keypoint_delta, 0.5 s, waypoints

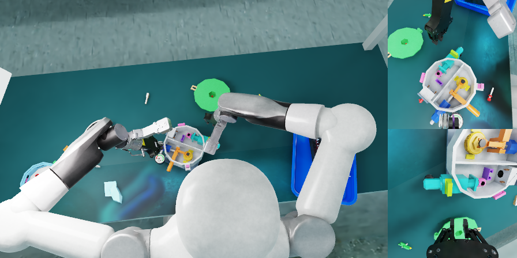R 57 1100 451, -21 96 19, -92 -26 29, 18. L -143 1067 337, 48 86 15, 29 0 -96, 3. Camera 1260, -1 93 36, 100 1 0

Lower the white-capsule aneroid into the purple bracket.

R500500500504501499496498501 L570498518470501566455501545
